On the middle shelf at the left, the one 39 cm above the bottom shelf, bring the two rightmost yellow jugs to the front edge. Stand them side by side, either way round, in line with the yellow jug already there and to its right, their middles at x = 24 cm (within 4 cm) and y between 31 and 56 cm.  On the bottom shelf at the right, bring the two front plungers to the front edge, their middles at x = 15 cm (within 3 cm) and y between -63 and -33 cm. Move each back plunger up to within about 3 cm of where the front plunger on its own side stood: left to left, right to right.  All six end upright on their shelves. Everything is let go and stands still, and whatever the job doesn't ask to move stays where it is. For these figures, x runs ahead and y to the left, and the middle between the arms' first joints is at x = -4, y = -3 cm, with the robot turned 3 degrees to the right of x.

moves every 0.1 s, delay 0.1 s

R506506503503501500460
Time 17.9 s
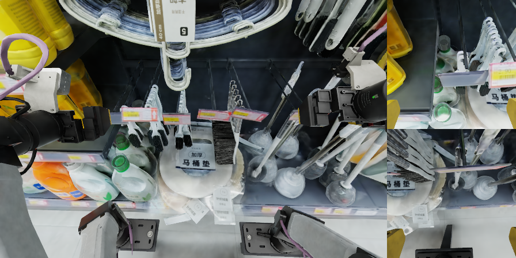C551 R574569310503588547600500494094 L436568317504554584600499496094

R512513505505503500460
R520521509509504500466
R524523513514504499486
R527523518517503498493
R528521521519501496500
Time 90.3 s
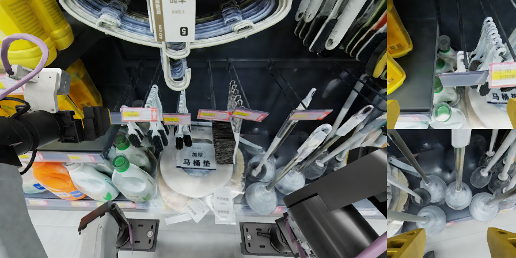C551 R612599302514578561597501476055 L436569317504555584600499496094

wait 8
L493505501503496500500
L487509502507491500500
L479515503511486501500
L474513505514484501500
L467511507516482503500
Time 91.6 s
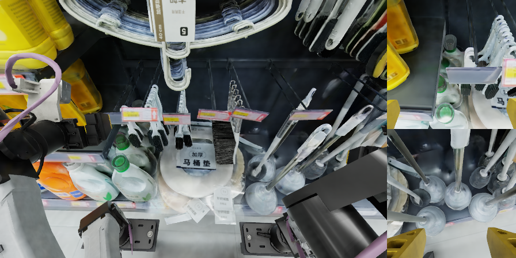C551 R612599302515578561597501475055 L433574316497551586600498505094

L463508509518481504500
L461508510519481506500
L460506510519481508500
L457504512520480509500
L455503513520479510500
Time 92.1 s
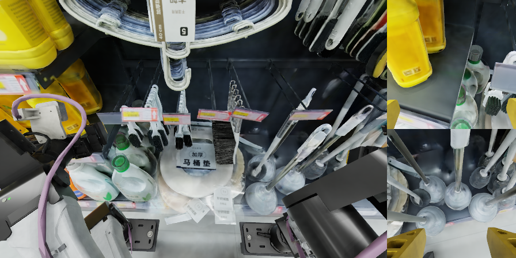C551 R612599302515578561597501475055 L421585319477536590597498526094

L457501515520480511500
L462496515520481511500
L470489513518485511500
L473486511516485510500
L476486509515486509500
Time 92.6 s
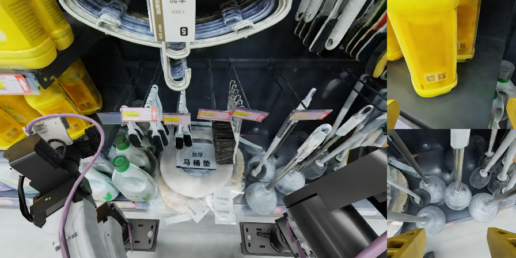C551 R612599302515578561597501475055 L409594325457520588590500544094

L480488507513488508500
L484489503511490506500
L487487502510491506500
L490488502509492506500
L491493503508493505500
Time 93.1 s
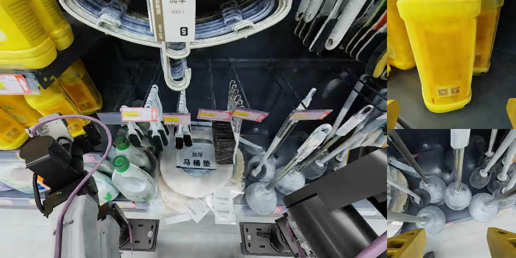C551 R612599302515578561597501475055 L405594327449511585586501551094

L491495501507493504500
L492495501507493504500
L492494502507493504500
L494493501507494503500
L494493499506495503500
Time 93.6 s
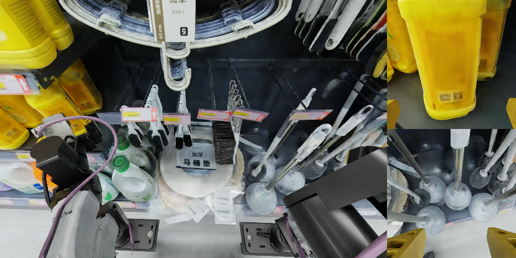C551 R612599302515578561597501475055 L403596330444507583583502556094

L496491497506496502500
L497491497505497502500
L498494497504497501500
L498496498503498501500
L499497498
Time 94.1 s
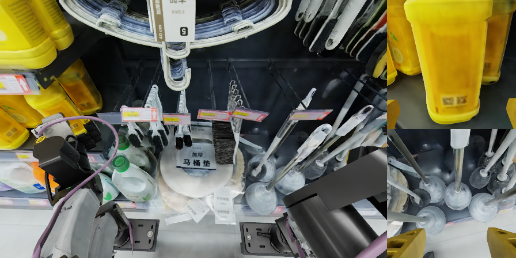C551 R612599302515578561597501475055 L402595329442503581581501558094

L499498499
hold
hold
hold
hold
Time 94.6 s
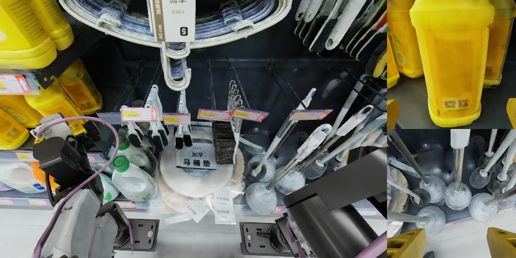C551 R612599302515578561597501475055 L402594329441501581581500559094

hold
L497501505
L493501510
L488500517
L485495522
L484484525504500503500
L485476524507500504500
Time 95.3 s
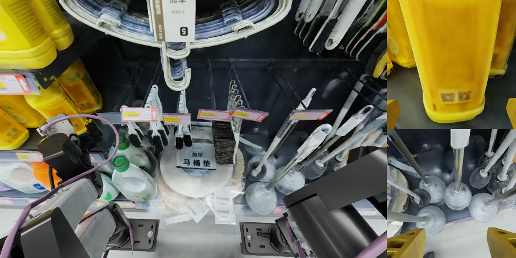C551 R612599302515578561597501475055 L399601334442510581581501559094

L487473520508500505500
L488477516507500505500
L490481514505500504500
L491484513504500503500
L491485512504500503500
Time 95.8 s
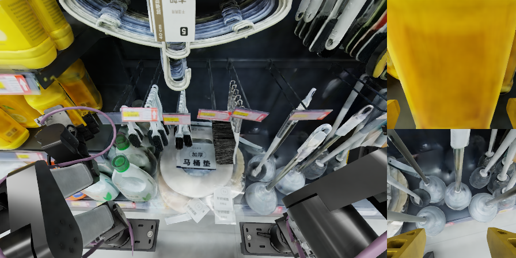C551 R612599302515578561597501475055 L394598341441506581581501559094

L493487509503500502500
L493489508502500502500
L493489509502500502500
L492490510
L493491509
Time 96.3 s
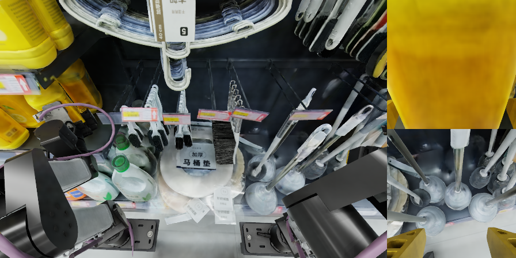C551 R612599302515578561597501475055 L392597343441504581581500559094

L495490506
L496490505
L497490504
L497490504
L497490504
L497492504
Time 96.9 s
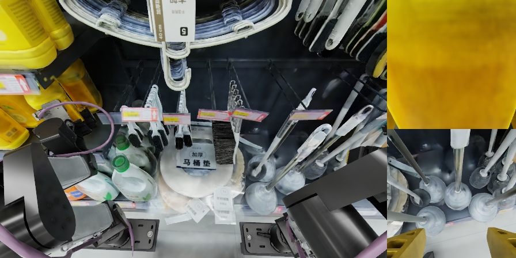C551 R612599302515578561597501475055 L391595344440503580580500560094

L499497502
hold
hold
hold
L501501500500500500460
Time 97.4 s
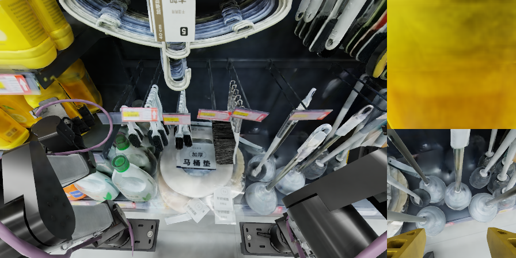C551 R612599302515578561597501475055 L391594344440502580580500560094

L501501500500500500460
L501501501500501500460
L501501501500501500460
L497498497502502502460
L493496493504503503490
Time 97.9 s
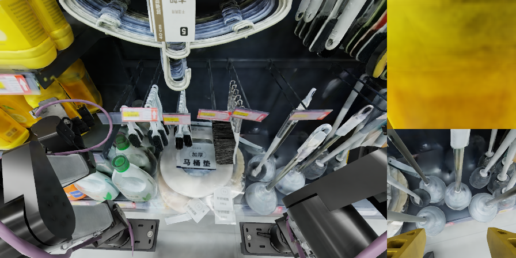C551 R612599302515578561597501475055 L390594344440502580580500560092

L487496488504505503490
L482495484504506503490
L476496477503506502490
L470496472503506501490
L465496469502506501490
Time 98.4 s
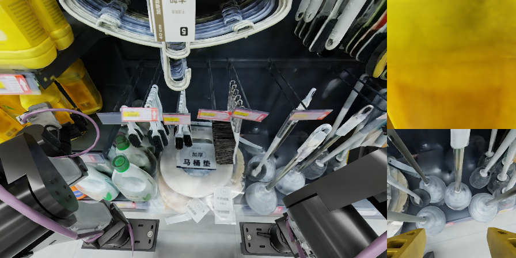C551 R612599302515578561597501475055 L387594341452499588588500548092

L463495468502506501490
L473495478501503501490
L477495480501504501490
L480495482501504501490
L482495484501503501490
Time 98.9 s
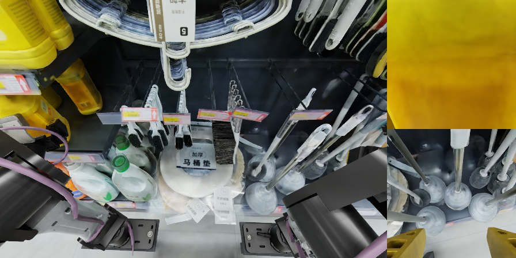C551 R612599302515578561597501475055 L377594332462497592592499538092

L480497484499501500490
L479498483498499499490
L480498485498497499490
L481499487497496499490
L481500488497495499490
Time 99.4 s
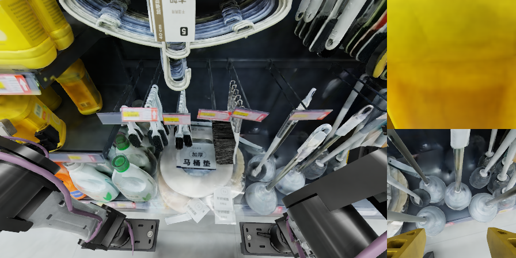C551 R612599302515578561597501475055 L375594329471499596596498529092

L485500490497494499490
L488500492498493499490
L490500493499492499490
L492500494499491499490
L494500495499491498490
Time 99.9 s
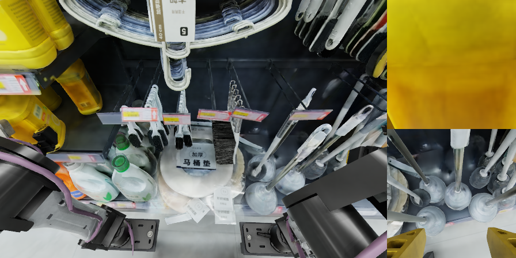C551 R612599302515578561597501475055 L374594328474500597597500526092

L495500495499491498490
L495500495500492498514
L494500494500492498500
L494501495500493498500
L495501495500493498500
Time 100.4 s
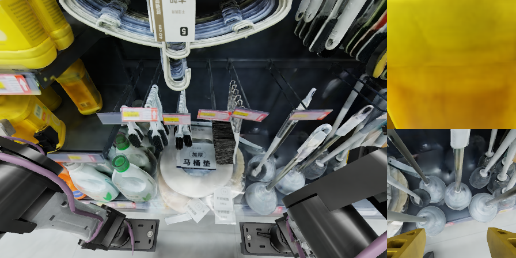C551 R612599302515578561597501475055 L374594328472501596596500528094

L495501495500494498500
L495501495500494498500
L495501497500496498500
L495501497500496498500
L495501498500497499500
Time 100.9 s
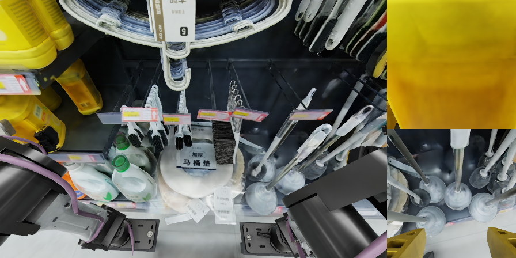C551 R612599302515578561597501475055 L374594327469501595595499531094

L495501498
L496501499
L496501499
L496501499
L496501499
L496501499
